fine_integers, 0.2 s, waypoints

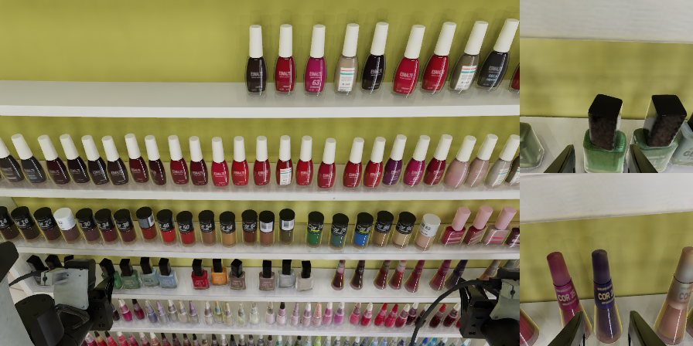R 447 -392 -73, 98 0 -19, 0 -100 -2, 28. L 449 305 -80, 96 0 -27, 1 -100 0, 33. Camera 66 -16 503, 77 3 -63, 2 -100 -1
44697,-39203,-7264,-24063,267,-19933,2835,44932,30529,-7988,-25012,-86,-18986,3329

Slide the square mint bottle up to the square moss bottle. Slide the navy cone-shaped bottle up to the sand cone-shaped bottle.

45031,-39300,-6971,-23966,208,-20076,2966,44841,30526,-8177,-25119,-112,-18881,3396
